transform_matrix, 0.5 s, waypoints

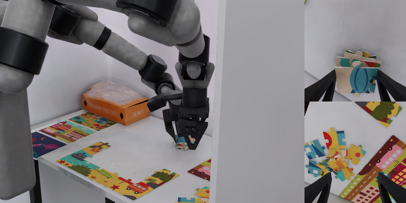R 332 -287 147, 0 -1 -100, 84 54 0, 64. L 529 -116 33, 25 -4 -97, -66 72 -20, 55. Camera -501 -883 619, 71 62 -35, 66 -75 0
right matrix: -0.539 0.842 -0.001 0.332 0.842 0.539 -0.007 -0.287 -0.006 -0.005 -1.000 0.147; gripper: 0.064
left matrix: -0.706 -0.662 0.252 0.529 -0.691 0.722 -0.038 -0.116 -0.157 -0.201 -0.967 0.033; gripper: 0.055

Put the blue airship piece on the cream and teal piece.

right matrix: -0.539 0.842 0.000 0.332 0.842 0.539 -0.008 -0.287 -0.007 -0.005 -1.000 0.147
left matrix: -0.705 -0.663 0.251 0.529 -0.692 0.720 -0.043 -0.118 -0.152 -0.204 -0.967 0.033; gripper: 0.070
